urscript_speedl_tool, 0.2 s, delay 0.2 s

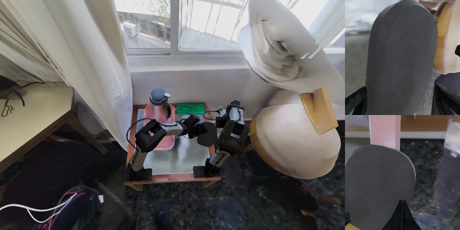R 317 910 494, -21 96 16, 98 20 7, 0. L 200 941 455, 68 72 15, 72 -69 4, 81. Camera 984, 0 84 54, 100 0 0

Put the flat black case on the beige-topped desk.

speedl(in_tool([0.005, 0.004, 0.075, 0.01, -0.02, 0.00]), a=5) # right
rq_move(255) # right
speedl(in_tool([0.004, -0.004, -0.011, -0.14, -0.01, -0.02]), a=5) # left
rq_move(47) # left
